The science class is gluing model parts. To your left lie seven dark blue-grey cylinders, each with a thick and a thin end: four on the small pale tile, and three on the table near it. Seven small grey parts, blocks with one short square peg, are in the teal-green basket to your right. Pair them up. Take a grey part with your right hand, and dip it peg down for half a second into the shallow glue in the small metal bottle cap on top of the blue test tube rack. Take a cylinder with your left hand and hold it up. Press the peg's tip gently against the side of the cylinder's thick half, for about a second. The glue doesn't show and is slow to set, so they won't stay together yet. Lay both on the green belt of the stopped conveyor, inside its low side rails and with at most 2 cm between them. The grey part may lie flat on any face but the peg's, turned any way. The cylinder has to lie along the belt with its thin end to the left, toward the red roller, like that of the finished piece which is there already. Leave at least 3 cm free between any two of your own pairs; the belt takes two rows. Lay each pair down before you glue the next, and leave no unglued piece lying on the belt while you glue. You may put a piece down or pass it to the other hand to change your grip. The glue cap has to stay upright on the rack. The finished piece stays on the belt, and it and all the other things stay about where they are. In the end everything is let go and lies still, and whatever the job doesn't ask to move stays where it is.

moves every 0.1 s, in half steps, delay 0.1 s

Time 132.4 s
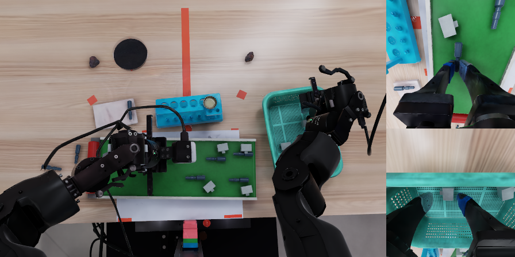C581 R569710290500600500515500401040e541637249 L483703267523597502503501400006e431636236

R499508502502502501488 L503512495
R499506502502500501492 L501510494
R504504500500500500476 L501506494
R504502500500500500480 L502504497
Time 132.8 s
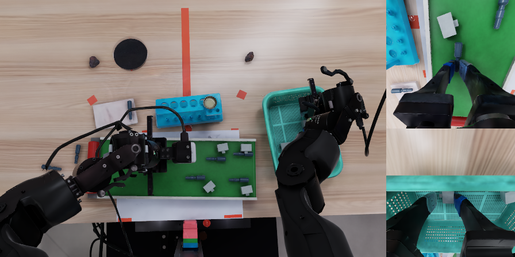C581 R569711290500600500516500401024e541636250 L483705267523597501503501400006e432636236

R505500499500502500488 L502504497497502501514
R504500498500502500488 L503502495497502501513
R503484499500502500488 L502500497500502500509
R503466499 L503498499
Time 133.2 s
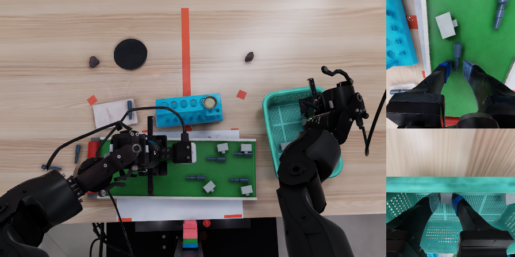C581 R569711290499600500515501401021e541636250 L483705267523597501502500400018e432636236

R507446492509490493490 L501484498
R506434482516480489490 L501468498
R512434475519478483490e435522461 L492454514505494503500
R518438478523476481490e467538439 L482444534511486504500
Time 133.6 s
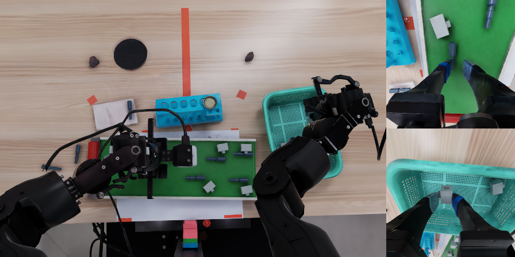C581 R570700289502600508524508403021e533639246 L483703265522598500502499400018e431636235

R517444475523474481490 L475456546516484505507
R519450467520470477490 L473474547516484505507
R519452467519470476490 L468490546513482505500
R518454466518470478490 L466494550514482508500
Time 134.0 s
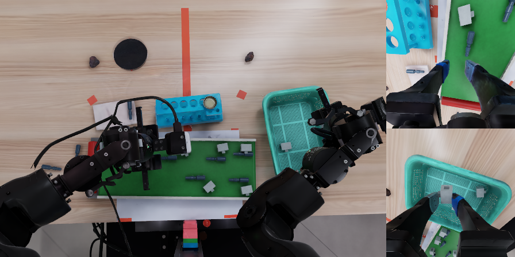C581 R573689284511596525544518412021e529646233 L479696272518598510512508401024e428634236

R520458463515470479490e520526423 L463500550514482508500
R524462459513470478490e530522418 L464502549514482508500
R533468452509468473490 L465504547512482507500
R533472452509470473492 L465506547513482505500
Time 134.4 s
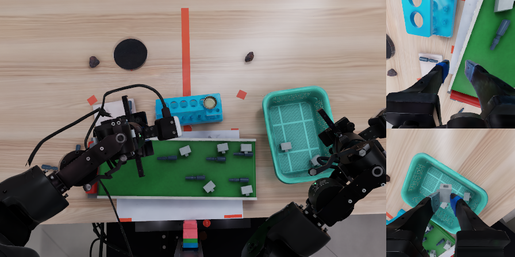C581 R576682277517591539565519427016e532650219 L472697281510598519523517404024e428633236

R534482450505468475492e546502414 L469508549515482506500
R538488448501468475492e559496407 L468510546514482508500
R541498445492466474490 L472514544513482505500
R536506451492466479490 L470518543513482505500e519514499
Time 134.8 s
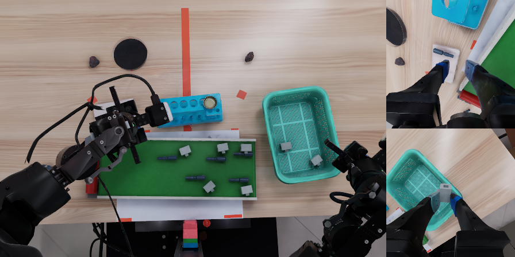C581 R582679268521586547582510444016e540651203 L466700289503596529532526409024e430634237

R540514452488468481490e554476436 L479512527509444489500e522526487
R537522452482468483490e558472441 L494506506502406469500
R534532455476466486490 L500504496500392461500
R528538461476466490490 L501502498500392461500
